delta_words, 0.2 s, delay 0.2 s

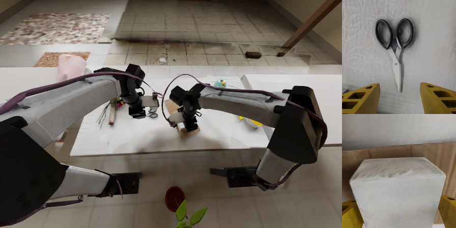R 97 523 215, 2 100 0, -35 1 94, 81. L -139 460 251, 5 99 12, 21 11 -97, 47. Camera 971, 3 89 45, 100 -3 0

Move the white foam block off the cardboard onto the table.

R right 0 tipaway 0 close 15 L right 28 up 14 near 58 tipnear 2 cw 2 tipright 6 open 1
